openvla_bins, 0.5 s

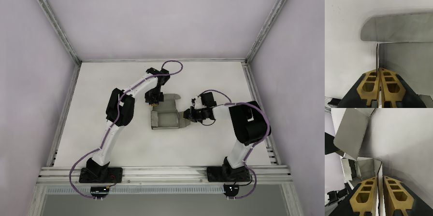R 126 50 1040, -67 17 72, 73 33 60, 9. L -53 -21 1063, -11 52 85, 99 5 10, 1. Camera 955, 0 -49 -87

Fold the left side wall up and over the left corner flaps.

128 128 128 128 128 128 22 129 129 127 128 128 128 0
